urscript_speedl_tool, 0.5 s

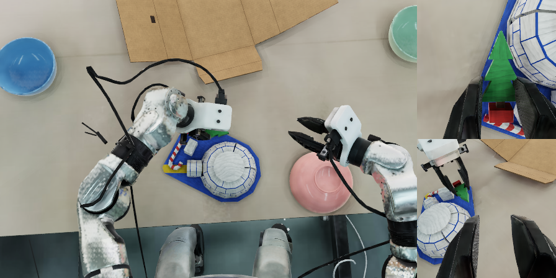R 168 692 177, -78 41 48, 58 17 80, 28. L 1 785 196, 46 89 -5, -11 0 -99, 27. Camera 826, 0 98 22, 100 0 0

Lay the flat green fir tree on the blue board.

speedl(in_tool([0.000, 0.000, 0.000, 0.00, 0.00, 0.00]), a=5) # right
rq_move(166) # right
speedl(in_tool([-0.010, 0.000, 0.019, 0.00, 0.00, 0.00]), a=5) # left
rq_move(255) # left
